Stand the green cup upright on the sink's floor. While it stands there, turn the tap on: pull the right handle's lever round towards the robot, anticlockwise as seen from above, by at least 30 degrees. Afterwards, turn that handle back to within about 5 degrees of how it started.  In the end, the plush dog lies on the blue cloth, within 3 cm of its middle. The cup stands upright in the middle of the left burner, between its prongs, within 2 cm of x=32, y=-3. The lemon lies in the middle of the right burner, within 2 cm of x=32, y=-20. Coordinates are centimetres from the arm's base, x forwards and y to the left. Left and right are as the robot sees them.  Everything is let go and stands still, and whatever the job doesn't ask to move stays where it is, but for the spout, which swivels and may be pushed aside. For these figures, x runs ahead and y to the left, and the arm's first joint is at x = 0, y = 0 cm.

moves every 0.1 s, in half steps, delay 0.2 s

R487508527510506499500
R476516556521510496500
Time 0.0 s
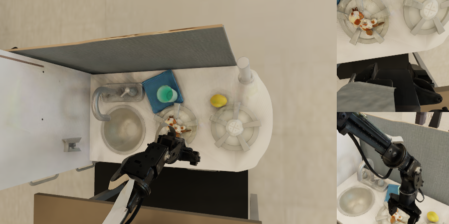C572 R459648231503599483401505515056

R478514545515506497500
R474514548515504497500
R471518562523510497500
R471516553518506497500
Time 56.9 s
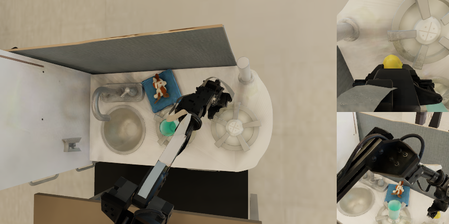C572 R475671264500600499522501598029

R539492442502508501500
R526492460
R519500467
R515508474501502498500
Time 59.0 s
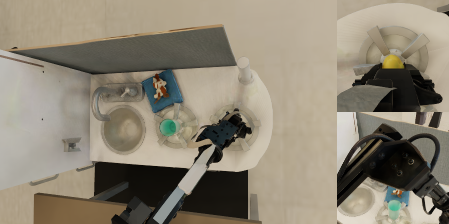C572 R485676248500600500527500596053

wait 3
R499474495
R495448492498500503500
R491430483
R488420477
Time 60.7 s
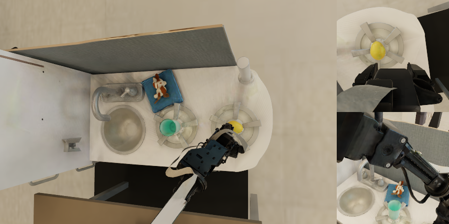C572 R481657239500600500527500596055

hold
hold
hold
hold
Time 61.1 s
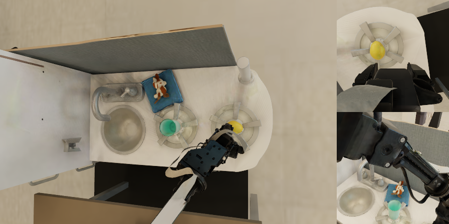C572 R481657239500600500527500596055

hold
hold
hold
hold
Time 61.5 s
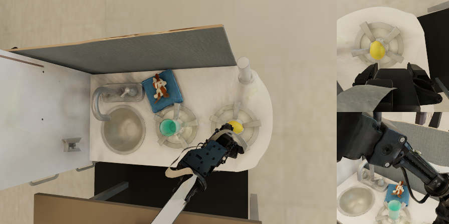C572 R481657239500600500527500596055

done
